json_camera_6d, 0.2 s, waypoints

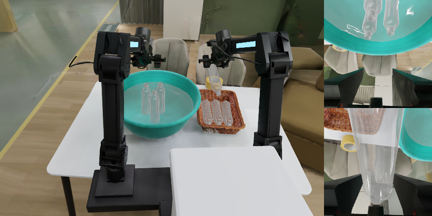R 242 -211 1127, -14 12 98, -99 6 -15, 49. L -58 -201 1073, 17 14 98, -98 -9 18, 55. Camera 847, 1 -79 -62
{"right": {"position": [0.242, -0.211, 1.127], "rotation": [0.078, 0.991, -0.109, -0.986, 0.061, -0.153], "gripper": 0.049}, "left": {"position": [-0.058, -0.201, 1.073], "rotation": [-0.111, 0.987, -0.119, -0.980, -0.088, 0.181], "gripper": 0.055}}

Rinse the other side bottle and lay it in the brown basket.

{"right": {"position": [0.267, -0.197, 1.141], "rotation": [0.080, 0.971, -0.225, -0.995, 0.065, -0.073], "gripper": 0.008}, "left": {"position": [-0.046, -0.198, 1.091], "rotation": [-0.105, 0.986, -0.129, -0.983, -0.083, 0.164], "gripper": 0.056}}
